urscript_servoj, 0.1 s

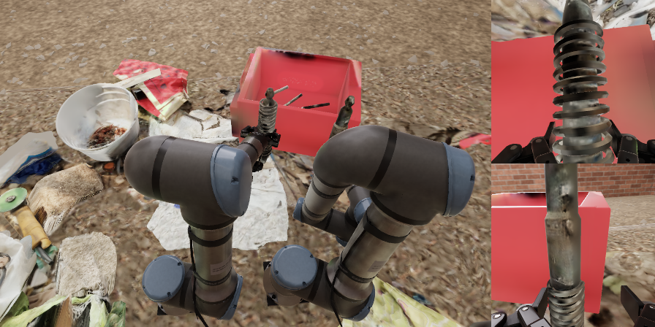R joints -118 -109 -154 62 108 -6, 382 -433 189, 93 -14 -34, -15 -99 -2, 88. L joints -107 -107 -136 38 81 183, 504 -164 207, 81 -41 -42, 45 89 -1, 64. Camera -169 -43 982, 56 -3 -83, -8 -100 -2
servoj([-2.0544, -1.9053, -2.6910, 1.0900, 1.8934, -0.1044]) # right
rq_move(0) # right
servoj([-1.8670, -1.8758, -2.3805, 0.6709, 1.4180, 3.1981]) # left
rq_move(68) # left

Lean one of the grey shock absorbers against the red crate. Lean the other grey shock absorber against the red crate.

servoj([-2.1286, -1.8827, -2.6542, 1.0164, 1.9867, -0.1434]) # right
servoj([-1.9203, -1.8750, -2.3611, 0.6707, 1.4509, 3.1819]) # left
rq_move(184) # left
